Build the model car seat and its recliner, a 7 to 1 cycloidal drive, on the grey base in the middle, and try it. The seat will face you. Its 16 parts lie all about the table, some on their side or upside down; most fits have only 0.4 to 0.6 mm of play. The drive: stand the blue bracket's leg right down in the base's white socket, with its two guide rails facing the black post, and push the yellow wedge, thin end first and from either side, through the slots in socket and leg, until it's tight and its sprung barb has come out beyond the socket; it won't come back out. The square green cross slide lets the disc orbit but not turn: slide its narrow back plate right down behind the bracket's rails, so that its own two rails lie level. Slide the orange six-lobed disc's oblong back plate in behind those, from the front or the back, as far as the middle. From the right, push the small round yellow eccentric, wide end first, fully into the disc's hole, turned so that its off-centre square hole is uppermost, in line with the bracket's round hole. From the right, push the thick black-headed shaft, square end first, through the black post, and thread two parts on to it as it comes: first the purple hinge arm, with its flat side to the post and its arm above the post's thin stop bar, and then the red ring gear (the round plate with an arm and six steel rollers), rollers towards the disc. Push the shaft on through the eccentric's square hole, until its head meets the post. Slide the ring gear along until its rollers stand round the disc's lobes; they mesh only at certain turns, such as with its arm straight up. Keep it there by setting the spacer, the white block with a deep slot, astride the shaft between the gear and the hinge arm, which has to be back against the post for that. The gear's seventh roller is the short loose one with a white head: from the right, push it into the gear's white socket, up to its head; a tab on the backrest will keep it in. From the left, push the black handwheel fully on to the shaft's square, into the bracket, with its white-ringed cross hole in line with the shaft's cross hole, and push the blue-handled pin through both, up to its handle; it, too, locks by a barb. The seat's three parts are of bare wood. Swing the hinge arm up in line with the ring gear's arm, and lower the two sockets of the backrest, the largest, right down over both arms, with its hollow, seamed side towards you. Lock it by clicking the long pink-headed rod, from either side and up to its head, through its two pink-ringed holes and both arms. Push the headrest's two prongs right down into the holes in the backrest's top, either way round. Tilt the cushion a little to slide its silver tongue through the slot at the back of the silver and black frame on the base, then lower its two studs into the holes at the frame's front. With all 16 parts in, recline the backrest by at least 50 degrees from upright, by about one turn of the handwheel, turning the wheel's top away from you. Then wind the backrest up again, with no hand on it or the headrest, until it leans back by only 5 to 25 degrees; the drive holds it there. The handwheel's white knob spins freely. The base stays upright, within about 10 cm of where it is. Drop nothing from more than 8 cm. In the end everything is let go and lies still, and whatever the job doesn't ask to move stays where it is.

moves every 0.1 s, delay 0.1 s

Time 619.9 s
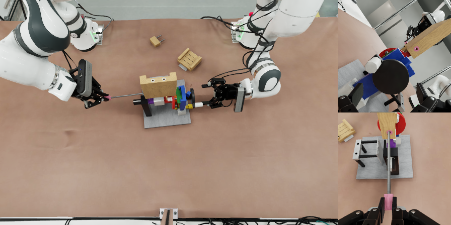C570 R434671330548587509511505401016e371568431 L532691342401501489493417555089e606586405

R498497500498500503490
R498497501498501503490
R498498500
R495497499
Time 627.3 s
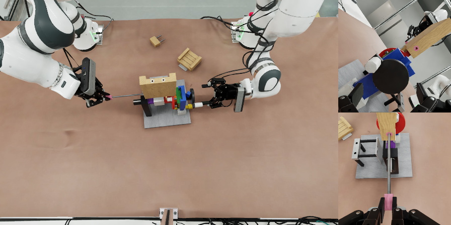C570 R435671330545589508510504401016e371568431 L532691342401501489493417555089e606586405

R505501500
R507502500
R508502501
R509502501
R510502501
R510502500
R510502499
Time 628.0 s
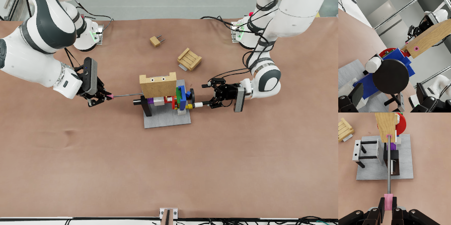C570 R437671331545589509510505401016e371568431 L532691342401501489493417555089e606586405

R508502498
R506502497
R504502496
R503502496
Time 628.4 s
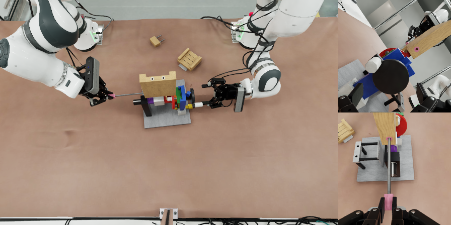C570 R439671331545589509510505401016e372568431 L532691342401501489493417555089e606586405

R503501496
R502501496
R502501497
R501501497
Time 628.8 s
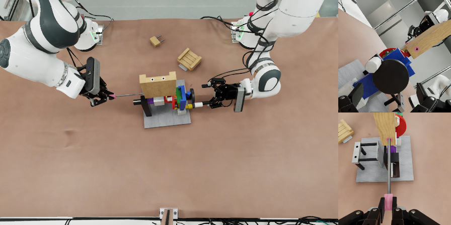C570 R439671331545589508510504401016e372568431 L532691342401501489493417555089e606586405

R501501497
R500501498
hold
hold
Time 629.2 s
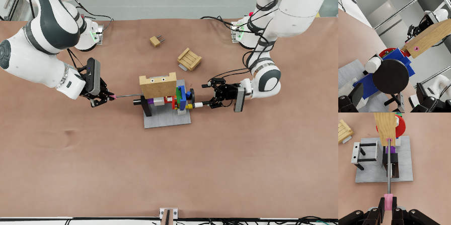C570 R439671330546589508510504401016e372569431 L532691342401501489493417555089e606586405

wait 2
R504500501
R509500501
R515500502
R520500502
R523499503
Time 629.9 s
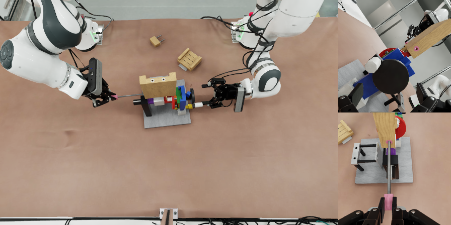C570 R442671331546589509511504401016e373569430 L532691342401501489493417555089e606586405

R524499503
R523499502
R521498502
R514498501
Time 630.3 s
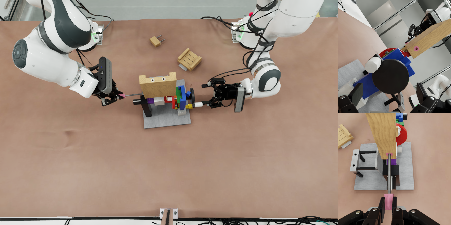C570 R450672332546588509511504401016e374570429 L532691342401501489493417555089e606586405

R512498500
R510498500
R510498500
R509498500
